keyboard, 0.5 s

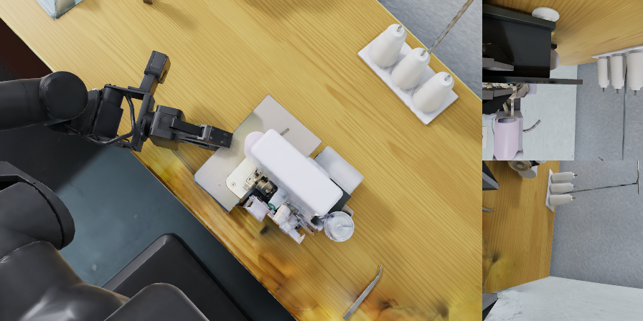R 228 884 -123, 60 28 75, 78 -2 -62, 107. L -31 951 245, 97 0 -24, 0 -100 1, 22. Camera 1053, 0 98 22, 100 0 0

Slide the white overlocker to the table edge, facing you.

L> a3 w1 q2
